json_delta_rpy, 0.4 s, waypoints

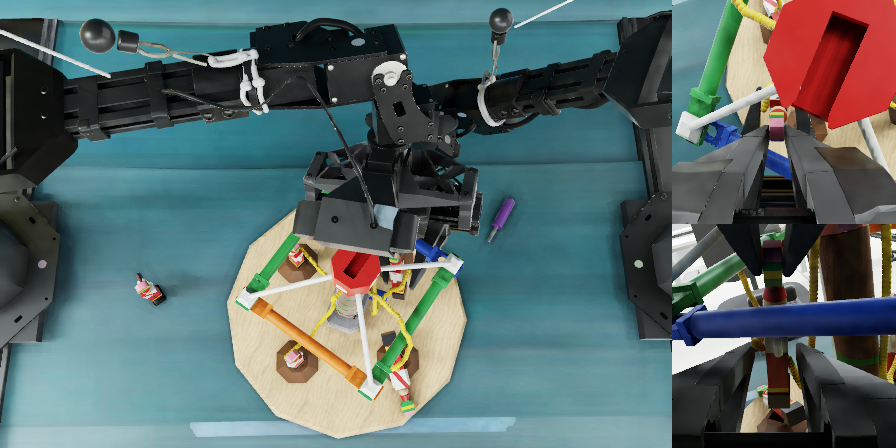R -33 -62 140, -97 23 5, 21 95 -23, 24. L -17 -50 205, -47 -9 -88, 21 95 -21, 8. Camera -160 12 775, 28 -1 -96, 0 -100 1

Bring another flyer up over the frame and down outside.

{"right": {"position": {"x": 9.3, "y": -2.3, "z": -2.3}, "rotation": {"roll": -0.1, "pitch": 0.0, "yaw": -0.4}, "grip": 0.37}, "left": {"position": {"x": 3.0, "y": 4.8, "z": 12.9}, "rotation": {"roll": -1.8, "pitch": 0.0, "yaw": -0.7}, "grip": 0.02}}
